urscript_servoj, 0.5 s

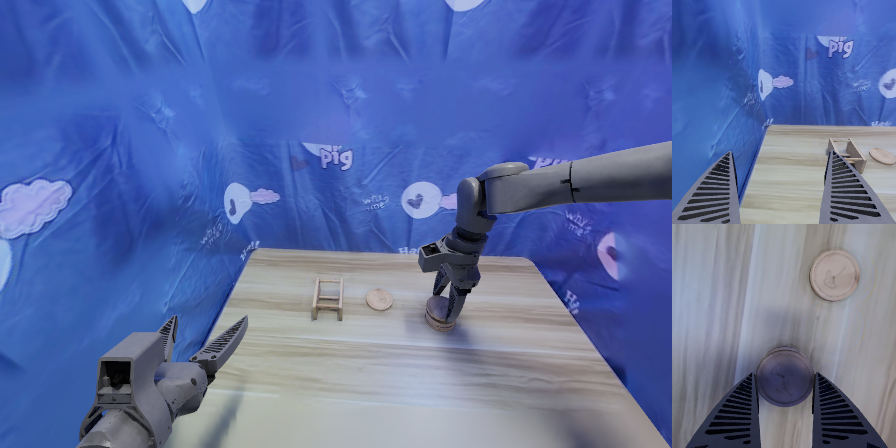R joints 50 -50 -126 -99 26 -35 54, 511 -260 63, 0 0 -100, 100 9 0, 74. L joints 128 -3 -8 -164 -5 16 -6, 350 258 226, 94 0 -35, 0 -100 -1, 119. Base. Camera 50 26 660, 81 0 -58, 0 -100 0
servoj([0.8801, -0.8688, -2.1967, -1.7231, 0.4453, -0.6171, 0.9438]) # right
rq_move(97) # right
servoj([2.2274, -0.0610, -0.1398, -2.8550, -0.0800, 0.2816, -0.1046]) # left
rq_move(3) # left
set_base([0.000, 0.000, 0.0000])

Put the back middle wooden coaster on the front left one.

servoj([0.8651, -0.8725, -2.1981, -1.7177, 0.4414, -0.6088, 0.9294]) # right
rq_move(61) # right
set_base([0.000, 0.000, -0.0001])
